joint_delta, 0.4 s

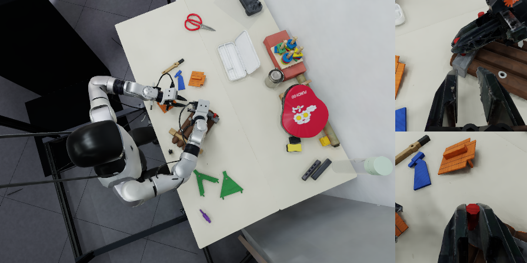R joints -78 -11 76 44 77 18 15, 367 132 58, 31 79 -52, 87 -46 -18, 11. L joints 1 65 -10 -30 -59 22 3, 301 153 84, 79 -45 -42, -49 -87 0, 20. Camera 240 -160 1040, 7 17 -98, 93 -37 0

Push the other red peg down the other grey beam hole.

R512504506507493488501489 L500500500500500500500501
